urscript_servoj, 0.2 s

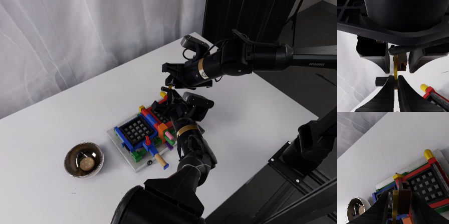R joints 32 88 -73 -20 39 84, 360 -63 239, 65 24 -72, -34 -76 -56, 28. L joints -67 101 -49 -52 -58 66, 330 -37 231, 93 -37 -6, -33 -75 -57, 4. Camera 0 227 697, 49 -37 -79, -60 -80 0
servoj([0.5621, 1.5442, -1.2681, -0.3500, 0.6729, 1.4673]) # right
rq_move(184) # right
servoj([-1.1670, 1.7558, -0.8613, -0.9154, -1.0039, 1.1586]) # left
rq_move(245) # left

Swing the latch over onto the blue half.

servoj([0.5765, 1.4943, -1.2739, -0.3404, 0.7334, 1.4554]) # right
rq_move(255) # left
